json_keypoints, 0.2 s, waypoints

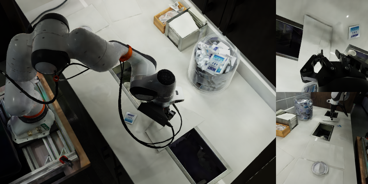R 488 -301 40, -1 1 -100, -40 91 1, 56. Camera 68 -825 1484, 24 41 -88, 86 -50 0
{"arm": {"points": [489.1, -302.3, 160.4, 503.3, -336.1, 40.0, 472.7, -266.7, 40.8]}}

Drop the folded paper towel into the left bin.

{"arm": {"points": [492.0, -299.7, 146.1, 507.4, -334.5, 26.1, 477.3, -264.5, 26.1]}}
